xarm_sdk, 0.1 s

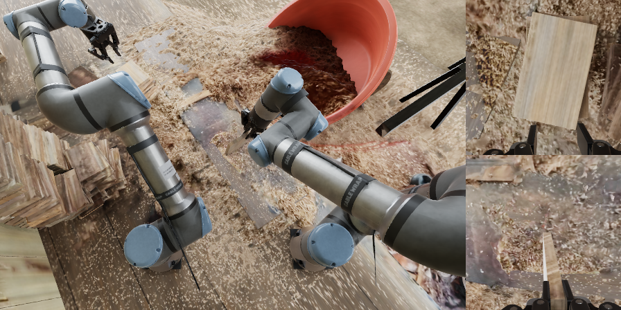R 389 -43 168, 1 31 -95, -81 -56 -19, 15. L 770 523 185, -2 -15 -99, -84 53 -6, 44. Camera -43 -2 949, 41 1 -91, 0 -100 -2
right.set_servo_cartesian([389.4, -42.9, 167.7, -168.5, 14.4, -52.5])
right.set_gripper_position(150)
left.set_servo_cartesian([770.4, 523.2, 185.0, -176.4, -8.0, -122.8])
left.set_gripper_position(425)

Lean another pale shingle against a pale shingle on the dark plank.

right.set_servo_cartesian([388.4, -44.2, 166.0, -168.6, 14.1, -52.6])
right.set_gripper_position(3)
left.set_servo_cartesian([770.4, 523.2, 185.0, -176.4, -8.0, -122.9])
left.set_gripper_position(421)
